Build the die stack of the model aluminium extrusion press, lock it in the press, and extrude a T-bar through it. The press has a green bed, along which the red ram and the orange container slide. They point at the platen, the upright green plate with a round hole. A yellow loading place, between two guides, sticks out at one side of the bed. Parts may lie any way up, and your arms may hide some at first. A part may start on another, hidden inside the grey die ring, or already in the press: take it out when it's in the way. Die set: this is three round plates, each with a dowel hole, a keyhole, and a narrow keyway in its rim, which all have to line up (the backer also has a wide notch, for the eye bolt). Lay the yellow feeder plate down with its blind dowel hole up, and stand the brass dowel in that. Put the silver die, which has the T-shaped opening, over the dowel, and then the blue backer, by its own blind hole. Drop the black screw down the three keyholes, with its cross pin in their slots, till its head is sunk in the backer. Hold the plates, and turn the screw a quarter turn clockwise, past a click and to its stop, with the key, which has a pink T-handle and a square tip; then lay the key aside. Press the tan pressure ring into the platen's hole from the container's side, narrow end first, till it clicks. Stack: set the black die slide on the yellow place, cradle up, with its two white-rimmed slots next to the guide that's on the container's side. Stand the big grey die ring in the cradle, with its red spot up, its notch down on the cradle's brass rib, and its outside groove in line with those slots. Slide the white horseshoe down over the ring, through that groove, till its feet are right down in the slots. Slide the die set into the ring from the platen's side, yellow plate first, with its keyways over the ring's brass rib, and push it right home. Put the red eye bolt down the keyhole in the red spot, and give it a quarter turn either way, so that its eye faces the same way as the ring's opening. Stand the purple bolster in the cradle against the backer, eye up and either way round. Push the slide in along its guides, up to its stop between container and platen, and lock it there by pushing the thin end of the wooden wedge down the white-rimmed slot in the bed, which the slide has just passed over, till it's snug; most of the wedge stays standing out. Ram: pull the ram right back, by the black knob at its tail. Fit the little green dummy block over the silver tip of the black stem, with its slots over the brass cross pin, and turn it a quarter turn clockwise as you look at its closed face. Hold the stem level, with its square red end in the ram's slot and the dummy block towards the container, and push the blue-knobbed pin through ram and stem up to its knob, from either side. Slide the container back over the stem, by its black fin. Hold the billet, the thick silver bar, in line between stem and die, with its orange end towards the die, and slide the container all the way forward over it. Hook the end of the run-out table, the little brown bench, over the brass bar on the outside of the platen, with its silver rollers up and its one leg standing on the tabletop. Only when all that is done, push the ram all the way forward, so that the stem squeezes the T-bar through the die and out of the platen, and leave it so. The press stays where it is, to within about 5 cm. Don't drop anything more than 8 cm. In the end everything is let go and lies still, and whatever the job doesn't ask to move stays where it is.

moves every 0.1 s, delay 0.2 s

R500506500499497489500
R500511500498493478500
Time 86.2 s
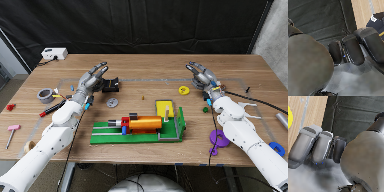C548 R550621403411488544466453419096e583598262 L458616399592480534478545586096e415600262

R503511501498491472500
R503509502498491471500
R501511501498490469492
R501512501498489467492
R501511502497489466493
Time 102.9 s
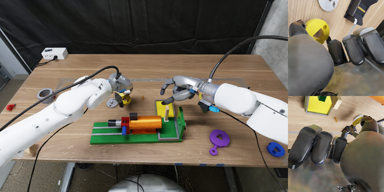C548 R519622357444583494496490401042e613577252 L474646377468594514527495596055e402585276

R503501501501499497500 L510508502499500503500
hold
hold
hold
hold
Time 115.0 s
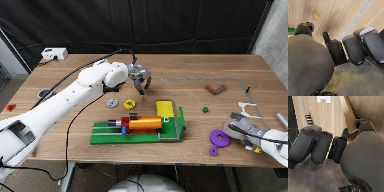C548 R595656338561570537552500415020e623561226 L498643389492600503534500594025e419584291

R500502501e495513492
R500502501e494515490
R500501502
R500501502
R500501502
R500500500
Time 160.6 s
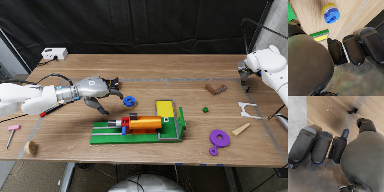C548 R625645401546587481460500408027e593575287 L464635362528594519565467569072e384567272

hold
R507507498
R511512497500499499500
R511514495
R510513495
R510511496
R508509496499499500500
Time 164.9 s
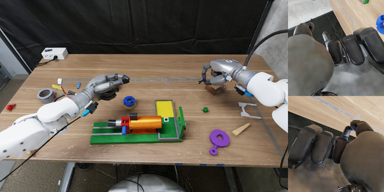C548 R561621383473591531490529405003e600593246 L483605368600502502498557582026e384575258

R443481484510491517499 L505490502491501493500
R444483484509491516499e487509496 L502494502
R446484485509492516499e487508500 L500498501
R448484486509492515499
R451485488508492514499
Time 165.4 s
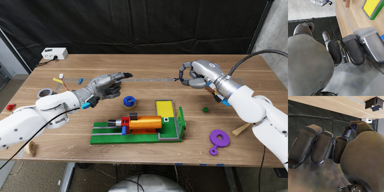C548 R532611375443572540493544410003e593599242 L485601369599489502507571570026e384574259

R454484490508493513499
R459484491507494512499
R460485491506494511499
R463486492506494511499
R464486492507494511499
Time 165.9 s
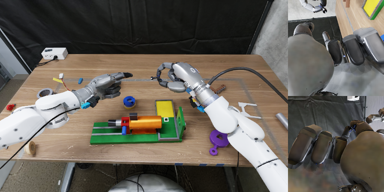C548 R510604370424551540492554416003e584603245 L485601369599489502507571571026e384574259

R479491497504497506499
R493496500
R501497502
R501497501
R501497501
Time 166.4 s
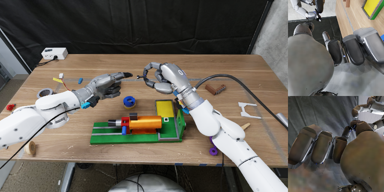C548 R498600367417540538491559420003e578604249 L485601369599489502507571571026e384574259

R501497501
R502498501
R501498501
hold
hold
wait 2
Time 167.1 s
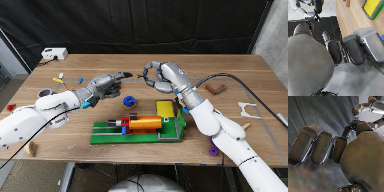C548 R499600367417540539491559420003e578604249 L485601369599489502507571571026e384575259

L505500498504496497500
L510501497509492493500
L514505492508492491500
L513508492505494492500
L508505496502497496500
L506503499
L506500500500499499500
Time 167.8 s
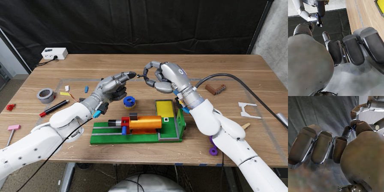C548 R499600367417540539491559420003e578604249 L489600368597478510506560579026e390584256

L507499500
L507499499
L507499500
L506499500
L504498499
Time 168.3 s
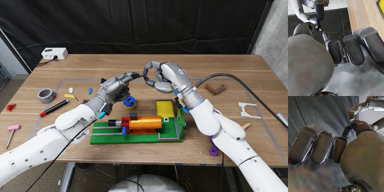C548 R499600367417540539491559420003e578604249 L492600368597477511505561579026e392586256

L502499499
L502499499
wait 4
L501500500501500500481
L501500500501500500481
hold
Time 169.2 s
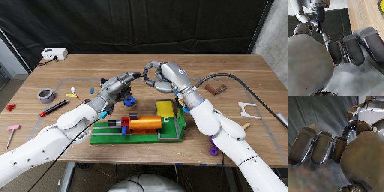C548 R499600367417540539491559420003e578604249 L493600368597477511505560580018e392586256

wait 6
R500500500500500500522
R500500500500500500522
R500500500500500500514
hold
hold
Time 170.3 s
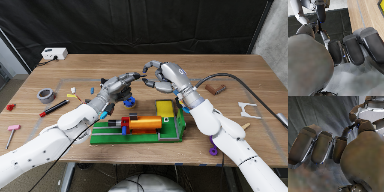C548 R499600368417540539491559420019e578604249 L493600368597477511505560580010e393587256

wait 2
R506498497
R511495495
R514496494
R512498494
R509499495
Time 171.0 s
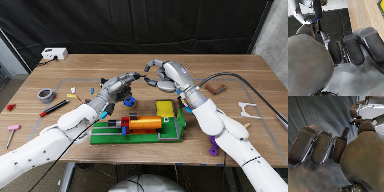C548 R501598367417539539490559420020e579604247 L493600368597477511505560580010e393587256

R508499496
R507499496
R507499496
R507499496
R506500497
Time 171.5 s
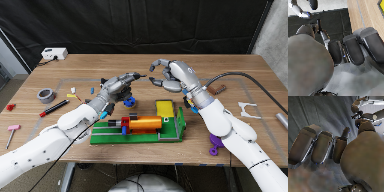C548 R505596365417539539490559420020e582603245 L493600368597477511505560580010e393587256

R503501498
R501502498
R500502499
hold
hold
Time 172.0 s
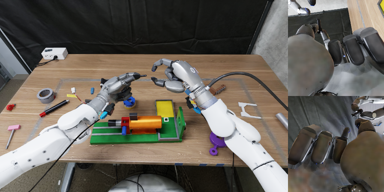C548 R507595364417539539491559420020e583603244 L493600368597477511505560580010e392586257

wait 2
L498508502501502511500
L496516504503504521500
R499509504491497499500 L492518508505504526500
R498517508481494498500 L492519508506505528500
R498521512476493498500 L492521508506506530500
R496520512475493498500 L491521509506506531500
R496522514473492497500 L492521509506506532500
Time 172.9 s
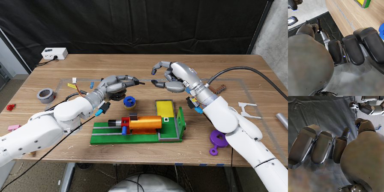C548 R507601366415546526496543410020e585602246 L492610369599516503489553584010e388579262

R496522515472492497500 L493520509506506532500
R497521517473492497500 L494519509506506531500
R496520517473492498500 L495520508506506531500
R496519517474493498500 L498520507506506530500
R495516518475494498500 L499519507506506530500
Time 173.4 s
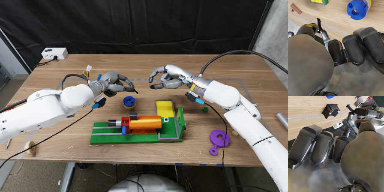C548 R505615371416552487511492401020e585598259 L487624373574568499472531591010e388573272

R493514517476494499500 L500518506505506527500
R493513517478494499500 L501516505504506524500
R494504512488496500500 L500517505503505522500
R495496508497499500500 L499518505503504522500
R495495503 L500518503502503514500
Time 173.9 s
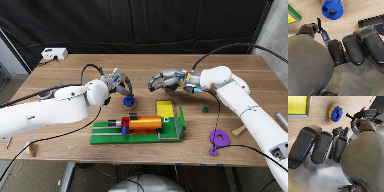C548 R505626377420543457520452415020e581591277 L484634376532595502472507596010e396571285

R495498500 L501518501501502507500
R496498500 L498513501500500503500
R496498500 L499506500
R497499500
R498499500 L498501501
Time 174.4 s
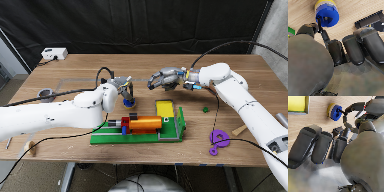C548 R505625378421542456520451415020e580589280 L484642377515599504475500597010e402570291

L498501501
hold
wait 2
L501502501
L502504502501499499500
L502503501
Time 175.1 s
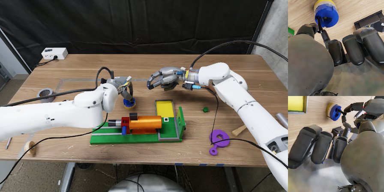C548 R504625378420542456521451415020e579590280 L484642378515599504474500597010e402570291

L501503499
hold
hold
L501503499
L501506499
L501505499
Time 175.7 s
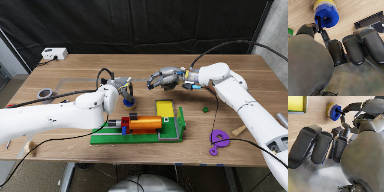C548 R504625378420542456521451415020e579590280 L484643378516599505473499596010e402572291

L500503500
L501503500
L500504500
L501504499
L500503500
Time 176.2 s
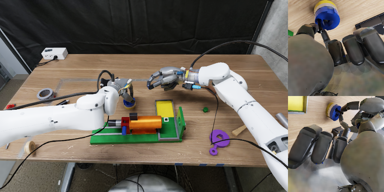C548 R504625378420542456521451415020e579590280 L484645378516599505473499596010e403573291

L500503500
L500503500
L500503500
L501504500
L500506500
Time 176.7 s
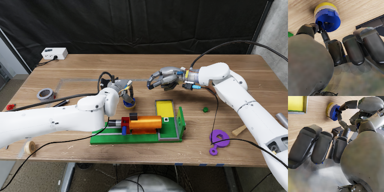C548 R504625378420542456521451415020e579590280 L484647378516599505473499596010e403573290

L501505500
L500505499
L500502500
hold
hold
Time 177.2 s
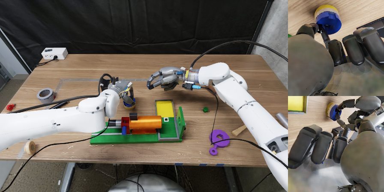C548 R504625378420542456521451415020e579590280 L484649378516599505473499596010e404574290

hold
L500500500500500500505
L500500500499500500505
L500499500499500500515
L501498501500500500512
L501491500500500500506
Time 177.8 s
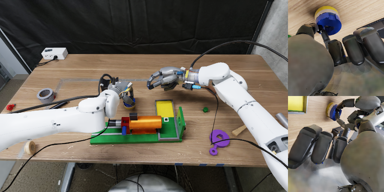C548 R504625378420542456521451415020e579590280 L484649378516599505473500596013e404574290

L501484500
L500487501
L498494502
L498500500
hold
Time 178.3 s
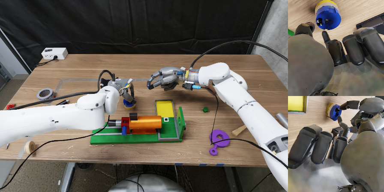C548 R504625378420542456521451415020e579590280 L485645378516599505474500596021e403573291

hold
L499501500500500500489
L500502500500500500489
L500503500500500500484
L500504501500500500489
